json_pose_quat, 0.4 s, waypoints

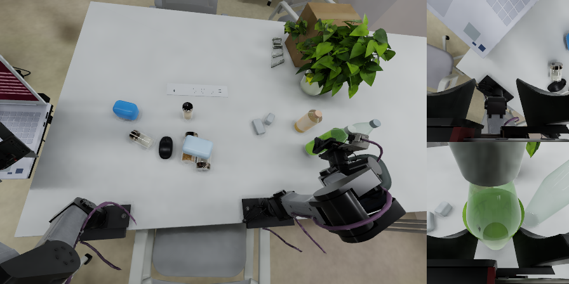R 244 -556 112, 95 -25 -20, -25 -97 -1, 64. L 135 441 213, 30 28 -91, 70 -71 1, 87. Camera 7 3 707, 36 -14 -92, -5 -99 14
{"right": {"position": [0.244, -0.556, 0.112], "rotation": [0.077, 0.768, -0.101, 0.628], "gripper": 0.064}, "left": {"position": [0.135, 0.441, 0.213], "rotation": [0.076, -0.904, -0.372, -0.198], "gripper": 0.087}}

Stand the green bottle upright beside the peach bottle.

{"right": {"position": [0.243, -0.551, 0.117], "rotation": [0.072, 0.764, -0.102, 0.633], "gripper": 0.044}, "left": {"rotation": [0.076, -0.904, -0.371, -0.198]}}
